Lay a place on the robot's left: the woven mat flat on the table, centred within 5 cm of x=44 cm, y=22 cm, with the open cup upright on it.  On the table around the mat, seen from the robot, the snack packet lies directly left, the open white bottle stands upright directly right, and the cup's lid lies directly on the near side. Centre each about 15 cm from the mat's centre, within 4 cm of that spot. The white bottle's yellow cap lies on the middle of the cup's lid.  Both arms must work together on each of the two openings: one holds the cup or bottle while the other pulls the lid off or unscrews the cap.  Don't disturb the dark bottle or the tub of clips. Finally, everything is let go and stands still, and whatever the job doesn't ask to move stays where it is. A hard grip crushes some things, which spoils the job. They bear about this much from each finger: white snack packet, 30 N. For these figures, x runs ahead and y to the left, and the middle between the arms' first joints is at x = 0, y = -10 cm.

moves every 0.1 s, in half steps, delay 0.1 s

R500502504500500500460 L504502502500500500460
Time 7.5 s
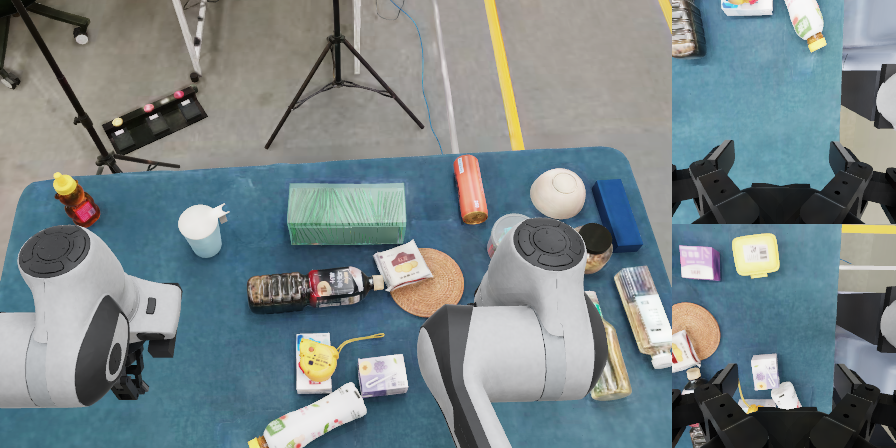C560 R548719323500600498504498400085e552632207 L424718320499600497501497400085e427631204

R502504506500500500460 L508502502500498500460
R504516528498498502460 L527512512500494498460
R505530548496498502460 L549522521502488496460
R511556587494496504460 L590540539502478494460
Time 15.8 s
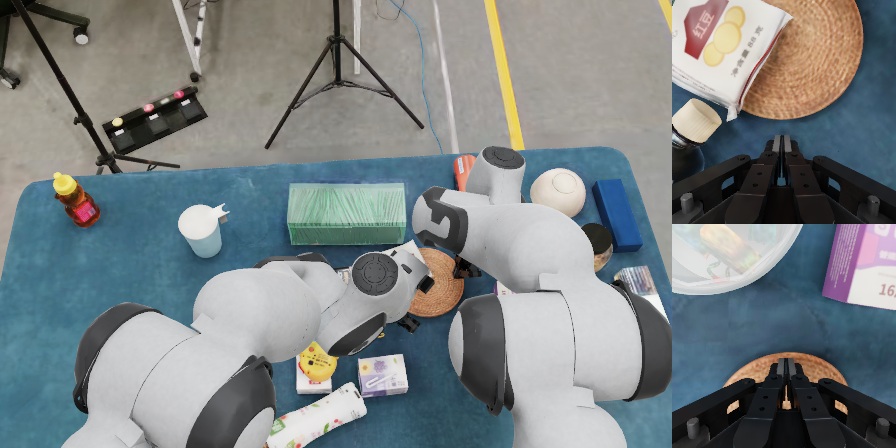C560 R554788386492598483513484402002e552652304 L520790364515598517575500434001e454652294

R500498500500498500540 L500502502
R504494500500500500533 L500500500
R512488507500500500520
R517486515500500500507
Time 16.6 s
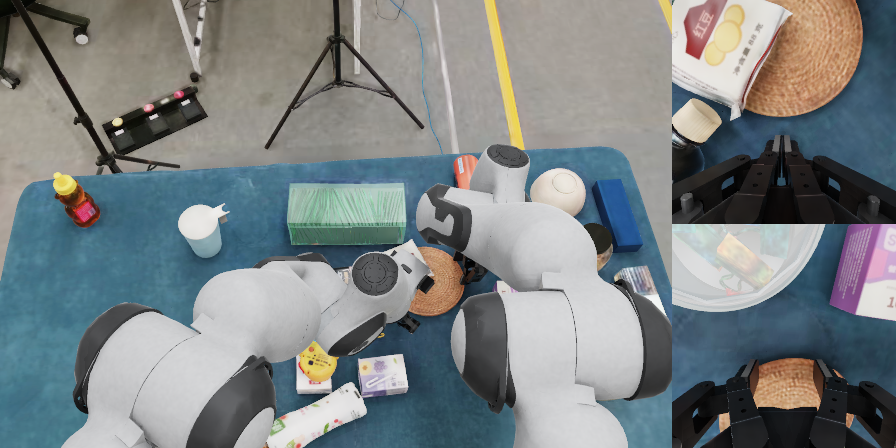C560 R557788388492598485513486402050e553653305 L520790364515598517575500434001e454652294

R512496507 L504500506
R506494502 L506500508
R504494502 L507500512
R504494500 L509500515
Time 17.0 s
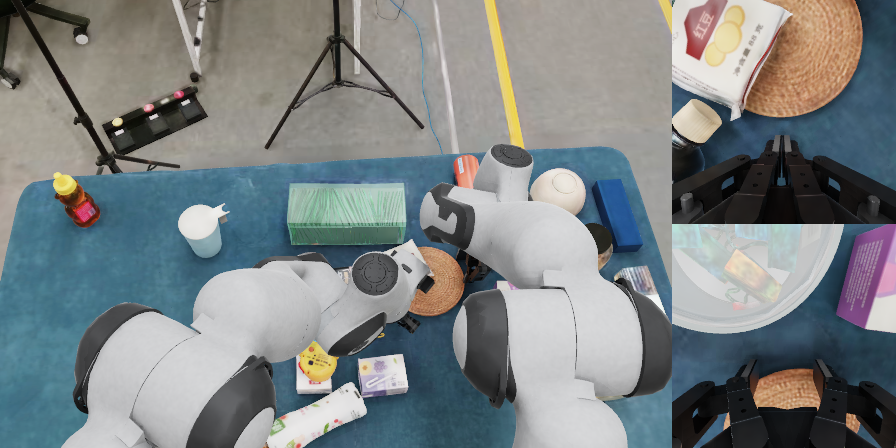C560 R558790390492598485513486402050e554654306 L521789364515597517575500434001e454652294

R504496500 L509502513
R504498500 L507504510
R504498500 L506504508
R504498500 L504504506
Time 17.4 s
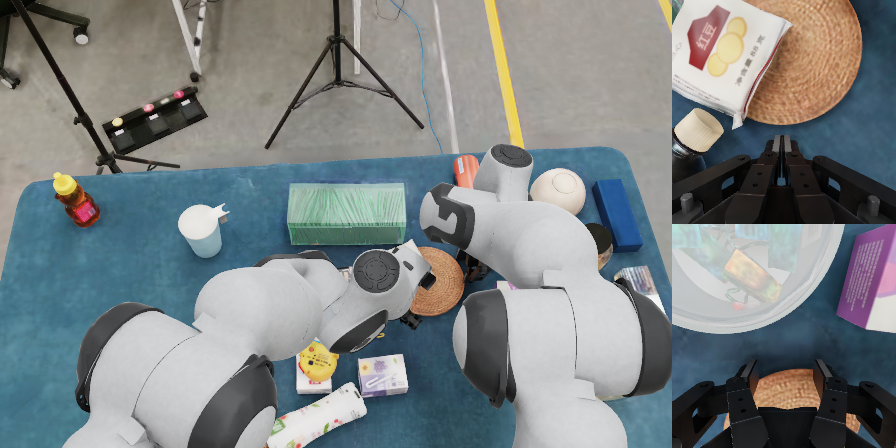C560 R558790390492598485513486402050e554655306 L522789365515597517575500434001e455653294

R504498500 L502502504
R504498500
R504498500
R504498500
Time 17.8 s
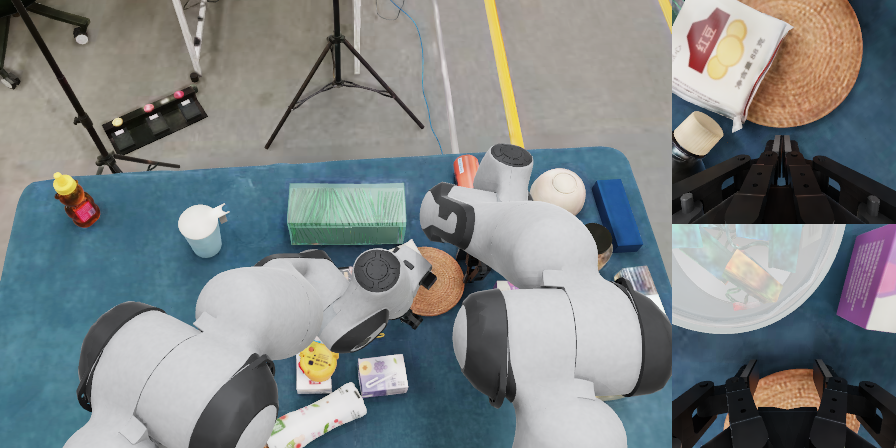C560 R558790390491598484513485402050e554655306 L522789366516597518575500434001e455653295

hold
hold
hold
hold
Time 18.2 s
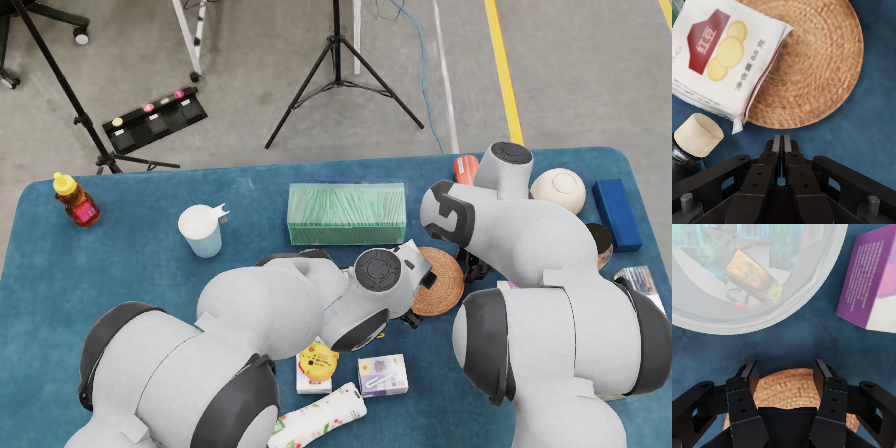C560 R558789390491598483513484402050e554655307 L522790366515597517575500434001e455653295

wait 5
L502500500
hold
L504500502
R502500500 L506502504
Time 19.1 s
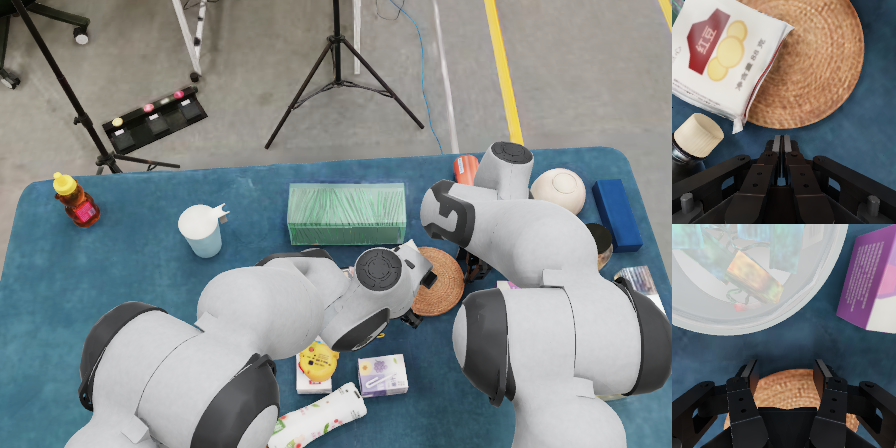C560 R558789390491598483513484402050e554655307 L522790366515597517575500434001e455653295

L508502506
L508504508
R496500498 L508504508
R494500498 L510504509
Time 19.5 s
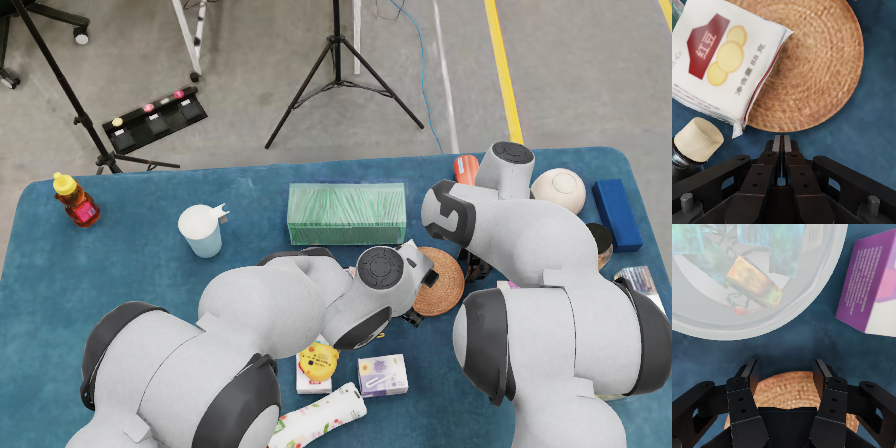C560 R559789390492598483513484402050e554655307 L523790367515597517575500434001e455654295

R492500496 L510504509
R488500491 L510502509
R487500491 L510504507
R487500489 L508502506
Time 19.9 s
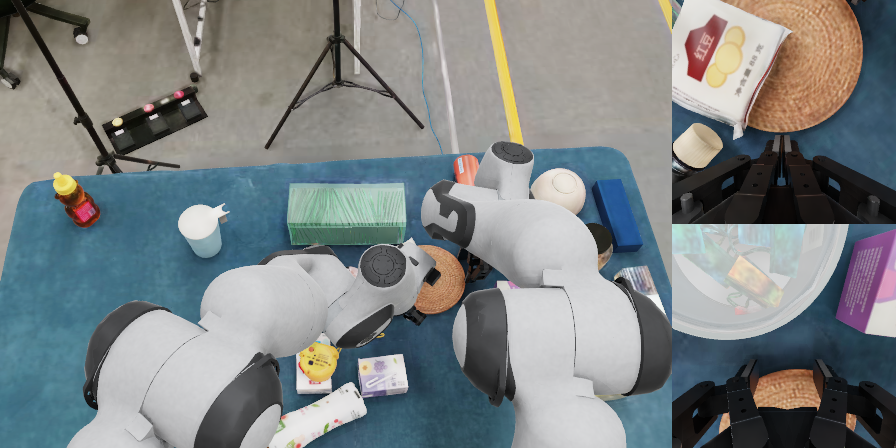C560 R559789390492598483514484402050e554655307 L524790368515597517575500434001e456654295

R487500489 L506502504
R487500489 L506502504
R487500489 L506502504
R487500489 L506502504
R487500489 L506502504
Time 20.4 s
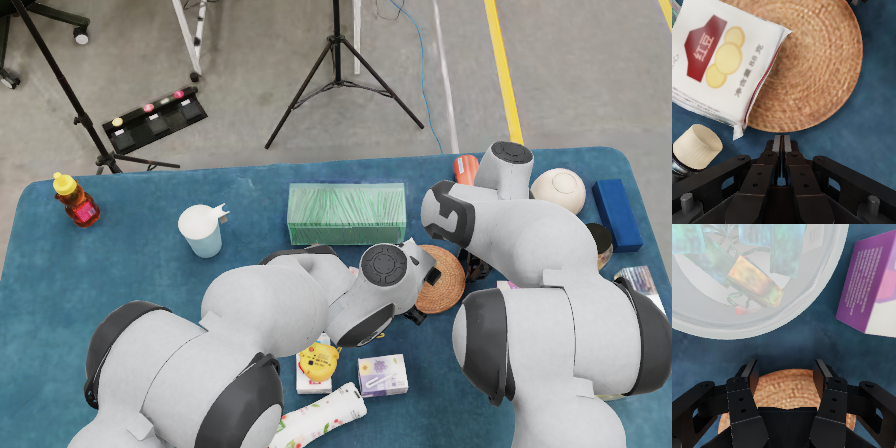C560 R559789390492598483514484402050e554655307 L524790368514597517575500434001e456654295

R487500489 L506502504
R487500489 L506502504
R487498487 L506502504
R487496487 L506502504
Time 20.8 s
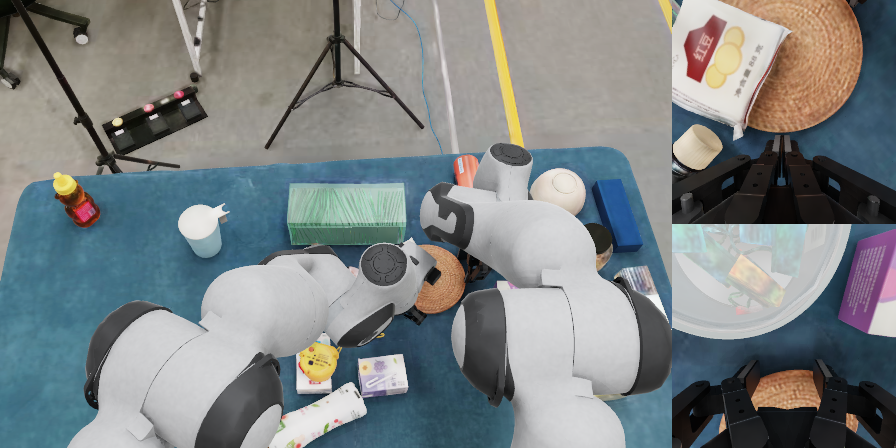C560 R559790390493598484514485402050e554655307 L524790368514598517575500434001e456655295

R487496487 L506502504
R489496487 L506502504
R489496487 L506502504
R487496487 L506502504
R487496487 L506500504
R487496487 L506496504
R487496485 L506488506
R487496485 L508478506
R487490483 L508470504
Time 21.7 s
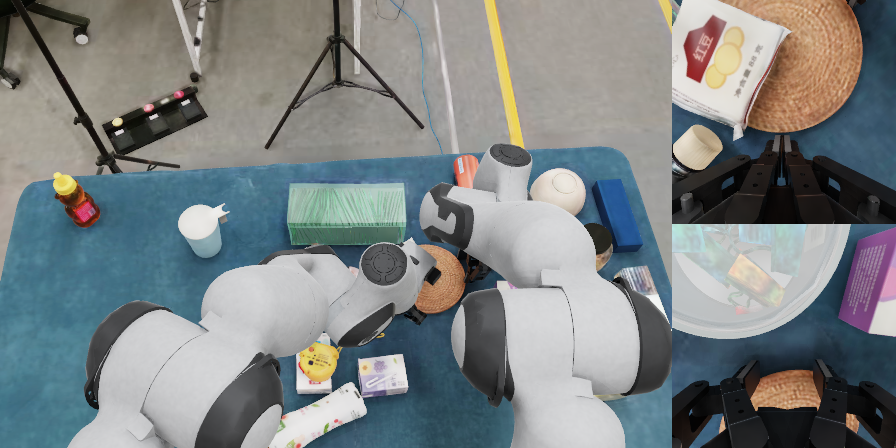C560 R559790390493599484513485402050e554655307 L524790368514598517575500434001e456655295

R487484483 L510462503
R487470479 L512448499
R489458477 L512434495
R492446473 L514420493
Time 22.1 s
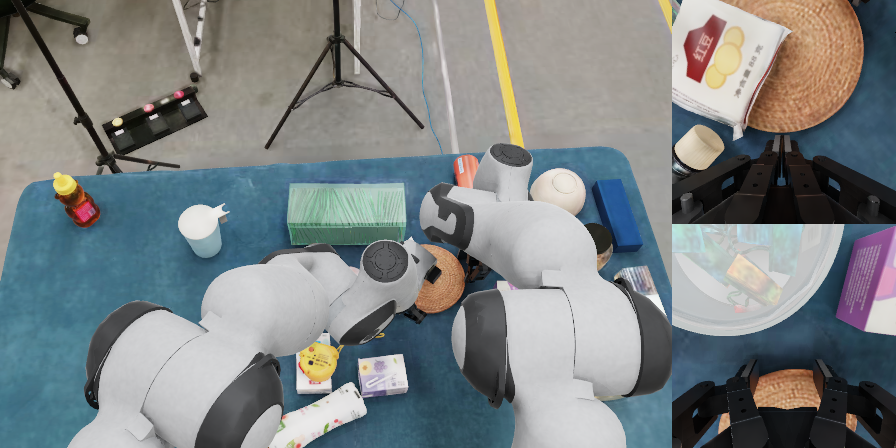C560 R559789390493599485513486402050e554654306 L524789368513598515575500434001e456654295

R492438471 L515408491
R492442469 L512412493
R490448469494500502500 L509420490
R486464469494500504500 L506438492504500496499
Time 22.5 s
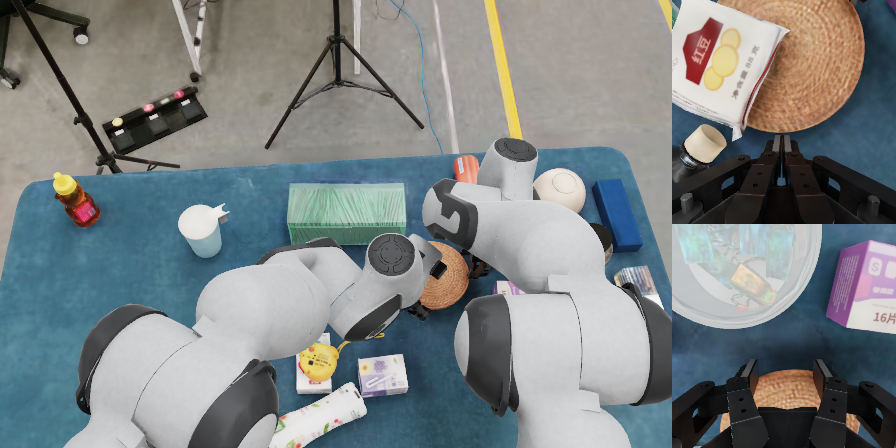C560 R560783389493599486513487402050e554651303 L525783367513598515575500434001e455651293

R484478471494500504500 L504452492504500496499
R484496473492500504500 L504476494504500496499
R483508475492500504500 L504496496504500494499
R483508479494500504500 L506496498504500494499
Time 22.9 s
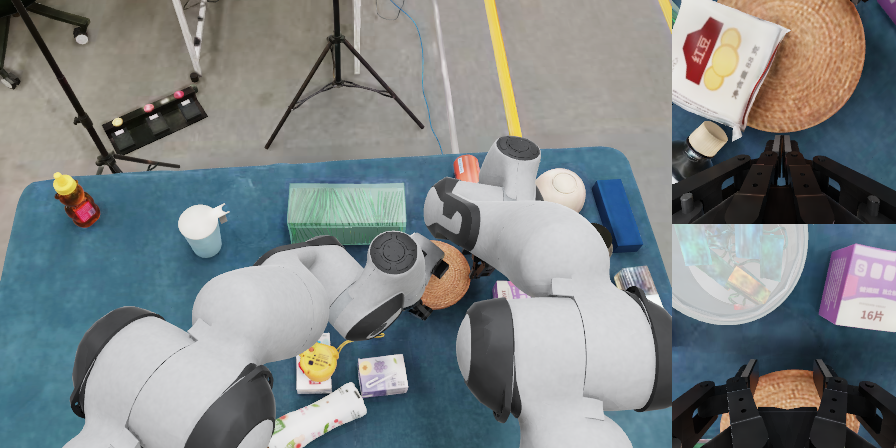C560 R560781388493599486513487402050e554649301 L525782366512598514575500434001e455650292

R485506483494500504500 L508494502506500494499
R487502489 L510488507506500492499
R488500493 L511482511508500492499
R488498493 L511480511508500492499
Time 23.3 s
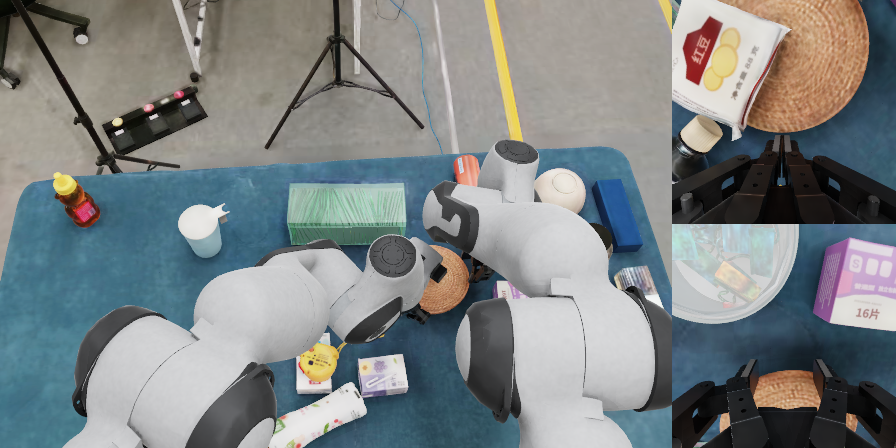C560 R559782387493599485513486402050e554649301 L524784365512598513575500434001e455650292

R488498493 L511478511508500492499
R488498493 L511478511508500492499
R488498493 L511478511508500492499
R488498493 L511478511508500492499
R488498493 L511478511508500492499
R488498493 L511478511508500492499
R488498493 L511478511508500492499
R488498493 L511478511508500492499
R488498493 L511478511508500492499
R488498493 L511478511508500492499
R488498493 L511476511508500492499
R486496493 L511474511508500492499
R486480493 L513458511508500492499
R486464493 L513440511508500492499
R486430493 L513406511508500492499
R487400491 L513374511508500494499
R485376487494500504500 L510348509506500494499
R481366485494498504500 L508334504506502494499
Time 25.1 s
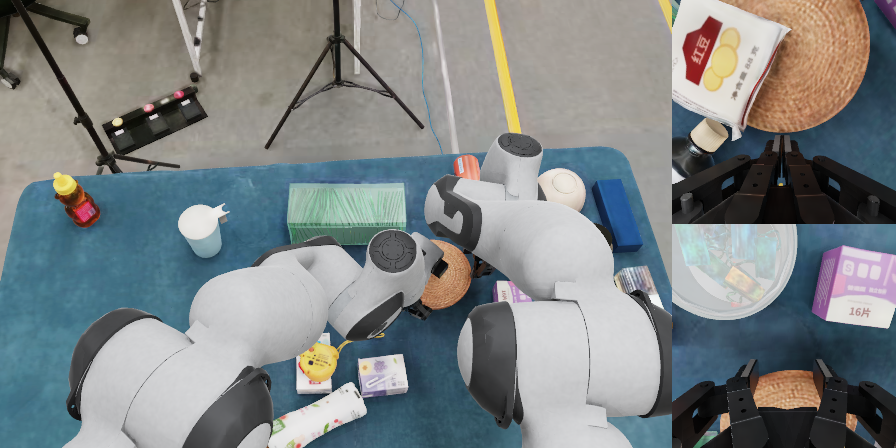C560 R560776388493599486513487402050e554646299 L525778366512598514576500435001e454648290

R469382482494500504500 L496348502508502494499
R459402478494500504500 L484370499508502494499
R432438470492500504500 L458408492508502494499
R410466463492500504500 L437436484506504494499
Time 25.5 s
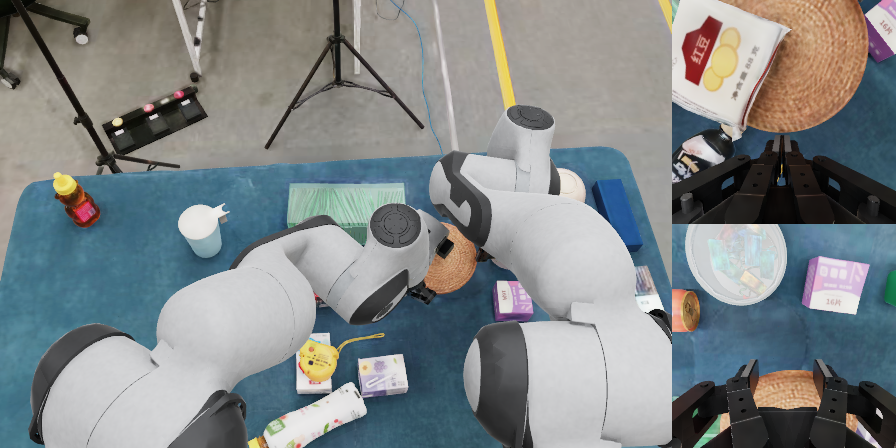C560 R559759388493599487512488401050e553640292 L524761366512598514575500434001e449640283

R378486455490502503500 L405458476506504494499
R359494447492504504500 L384466471508504494499
R341494444492504504500 L368468468510504495499
R335490442494504506500 L360464466512506495499
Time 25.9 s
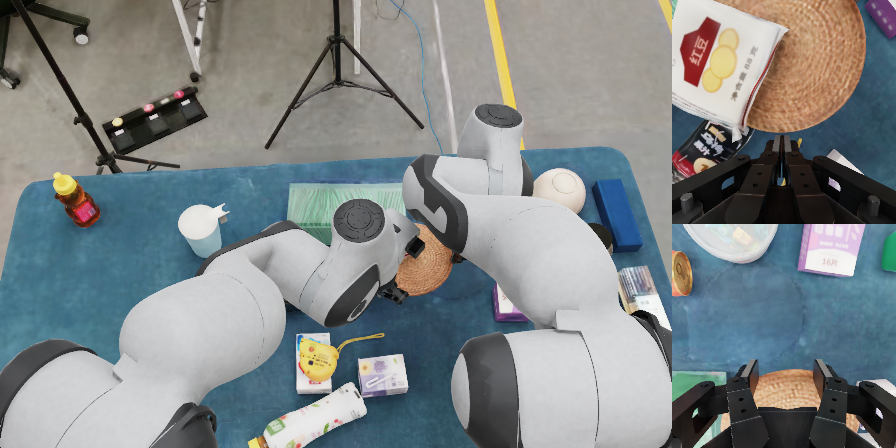C560 R545758386494599486510486401050e549639289 L510759364513599511574498433001e444636277

R331486440496504506500 L358462463512506495499
R331484440496504506500 L360460464514506495499
R331484442498504506500 L362462464514504497499
R331486444498506506500 L362464466516504497499
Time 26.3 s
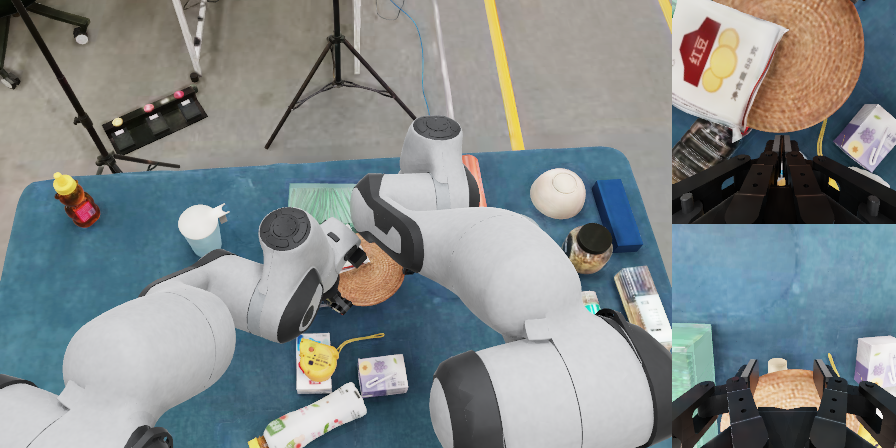C560 R522759380494599485508486401050e544638287 L487760360515598510572496430001e437630269

R331488444498506506500 L362464466514504499499
R329488446496506508500 L362466466514504499499
R327488448496506508500 L362468466514504501499
R325488449496504508500 L364468466514504501499
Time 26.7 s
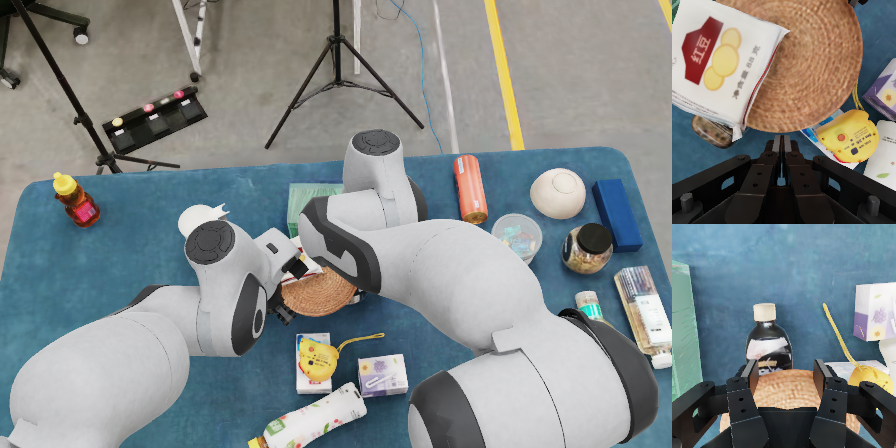C560 R500759374494599486505486401050e538637285 L464759355517598510570496428001e432627261

R322490453496504508500 L364470464512504503499
R318492459496504508500 L366472462510504503499
R314494467497506510500 L370474458508504500499
R311496473497506510500 L374476456506504500499
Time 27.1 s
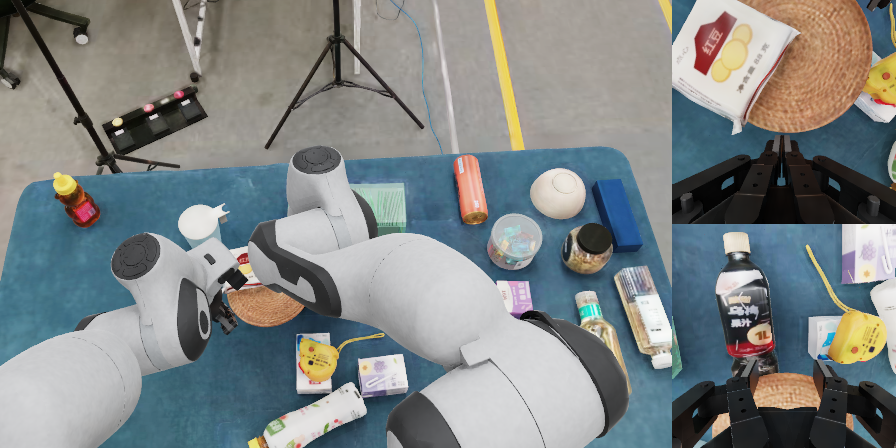C560 R479759366494599486502486401050e532638284 L440759352516598513568498426001e429625254

R309498477497506510500 L379478451504506500499
R309496483497506510500 L381480447502506500499
R320496493498508508500 L377486439
R339498506498510506500 L366492432498504500499
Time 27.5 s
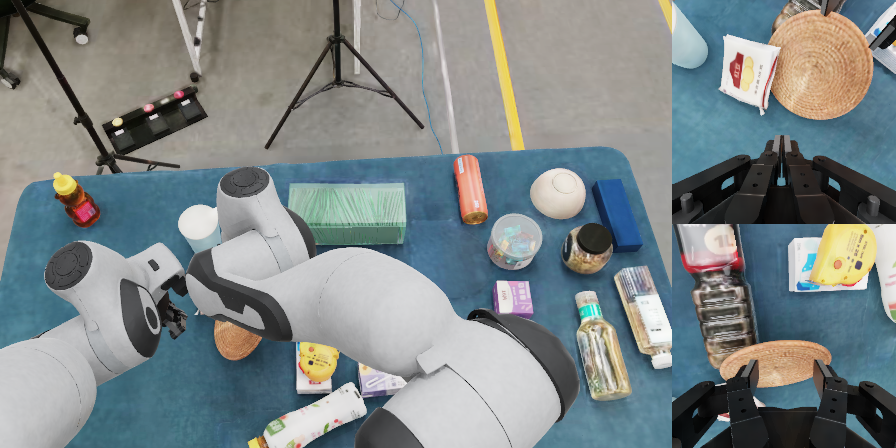C560 R453759357493599485501485401050e524641285 L420757351516597516565501424001e425625251

R367504518498510506500 L370500432
R383508521498508504500 L384506435498504498499
R410522527498508502500 L413522443
R430532530498506502500 L437540450
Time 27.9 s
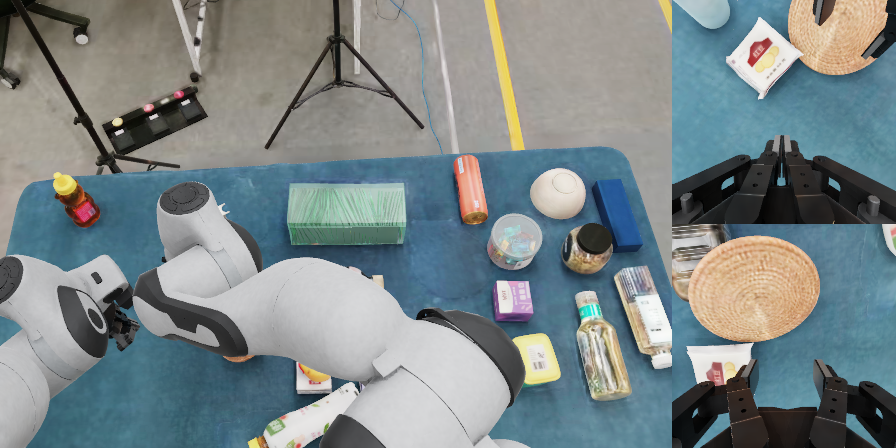C560 R432760352490598486498485401050e516647287 L399757346517597516564502423001e422625251

R456552535 L466568460
R476566539 L482592465494502500499
R487578543 L490612471494500502499
R491584546 L494622474492500502499
